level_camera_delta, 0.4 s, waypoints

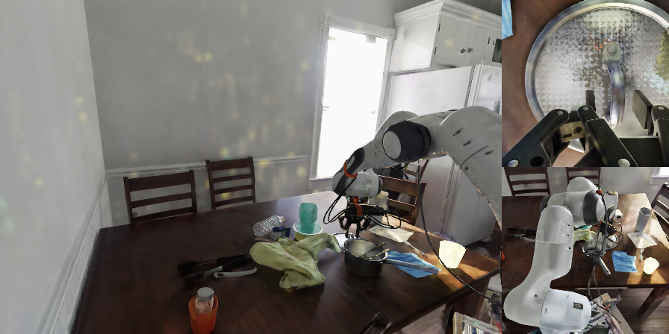R 471 547 1012, 0 100 0, -99 0 11, 43. Camera 592, 1 23 97, 100 -2 0

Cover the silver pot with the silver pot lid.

R499498500500500500495
